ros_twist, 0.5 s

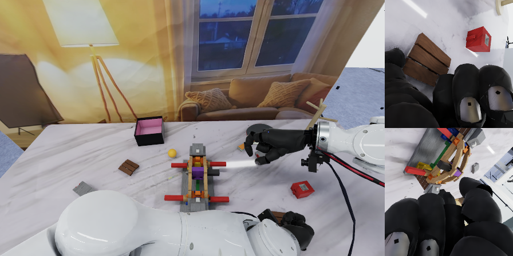R 442 -175 235, -37 66 -65, -93 -26 26, 20, tips -53 -115 189, -42 -143 198, -50 -116 104, -25 -109 113, -14 -106 107. L 338 -293 30, 66 -8 -75, -13 -99 -1, 65, tips -41 97 214, -24 172 218, -23 116 122, -2 109 119, 11 106 112. Camera 164 -9 619, 72 1 -69, 0 -100 -2

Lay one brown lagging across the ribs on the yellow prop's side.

right_twist: {linear: {x: 0.000, y: 0.000, z: 0.000}, angular: {x: 0.00, y: 0.00, z: 0.00}}
right_gripper: {position: 0.022}
right_thumb: {thumb_x: 0.000, thumb_y: 0.000, thumb_z: 0.000}
right_index: {index_x: 0.000, index_y: 0.000, index_z: 0.000}
right_middle: {middle_x: 0.000, middle_y: 0.000, middle_z: 0.000}
right_ring: {ring_x: 0.000, ring_y: 0.000, ring_z: 0.000}
right_little: {little_x: 0.000, little_y: 0.000, little_z: 0.000}
left_twist: {linear: {x: -0.002, y: 0.136, z: 0.106}, angular: {x: 0.09, y: 0.07, z: -0.01}}
left_gripper: {position: 0.023}
left_thumb: {thumb_x: 0.000, thumb_y: 0.000, thumb_z: 0.000}
left_index: {index_x: 0.000, index_y: 0.000, index_z: 0.000}
left_middle: {middle_x: 0.000, middle_y: 0.000, middle_z: 0.000}
left_ring: {ring_x: 0.000, ring_y: 0.000, ring_z: 0.000}
left_little: {little_x: 0.000, little_y: 0.000, little_z: 0.000}
